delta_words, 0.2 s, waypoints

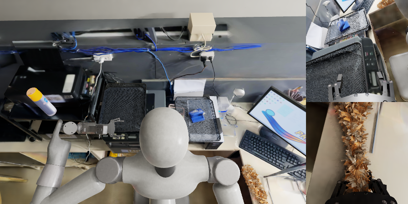R 674 1245 -29, 21 82 53, 90 -37 22, 32. L -192 888 404, 85 48 21, -2 42 -91, 70. Camera 1277, -2 84 54, 100 2 0

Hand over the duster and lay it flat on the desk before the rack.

R away 1 tipaway 0 close 31 L right 0 tipaway 0 open 1
